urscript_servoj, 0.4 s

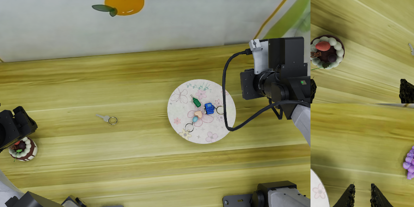R joints 1 69 53 -41 -2 -5, 308 -218 141, 53 5 -85, 11 -99 1, 19. L joints 44 77 67 -74 17 16, 205 361 150, 26 -14 -95, 40 -88 24, 89. Camera -10 52 834, 36 -3 -93, -8 -100 0
servoj([0.0227, 1.2111, 0.9229, -0.7216, -0.0371, -0.0887]) # right
rq_move(202) # right
servoj([0.7616, 1.3481, 1.1723, -1.2866, 0.2907, 0.2870]) # left
rq_move(15) # left

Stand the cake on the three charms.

servoj([-0.1741, 1.3248, 0.9104, -0.6326, -0.0824, -0.1321]) # right
rq_move(204) # right
servoj([0.9079, 1.2444, 0.9810, -1.0512, 0.2758, 0.6370]) # left
rq_move(12) # left
